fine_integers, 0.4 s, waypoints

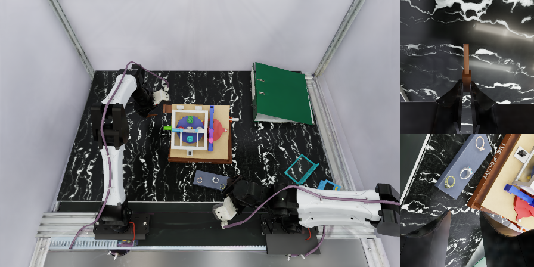R 116 -94 104, 38 57 -73, 59 46 66, 40. L 473 269 44, 4 -25 -97, -98 -21 2, 10. Camera -178 10 968, 51 1 -86, 0 -100 -1
11591,-9393,10414,11279,25771,10845,4016,47278,26864,4425,22983,-18596,2802,995

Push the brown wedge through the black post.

11599,-9412,10390,11283,25770,10833,4000,47454,26759,5344,22977,-18633,3133,0
